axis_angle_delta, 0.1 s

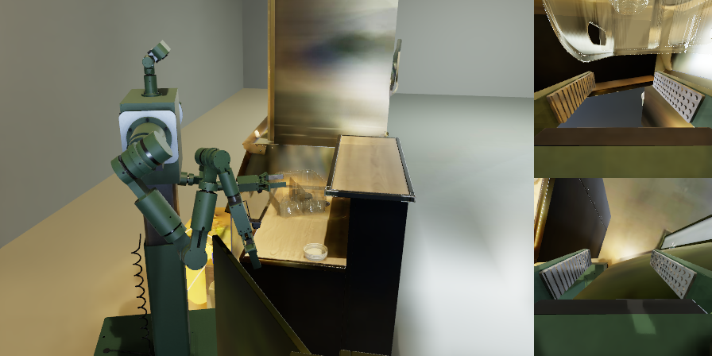R 316 -442 165, 28 -2 -96, 0 -100 2, 85. L 530 264 160, 100 -4 6, 4 100 4, 84. Camera 174 -1706 900, 13 93 -34, 99 -14 0

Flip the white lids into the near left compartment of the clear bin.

left position: 0.0 0.0 0.0; gripper: 8.5
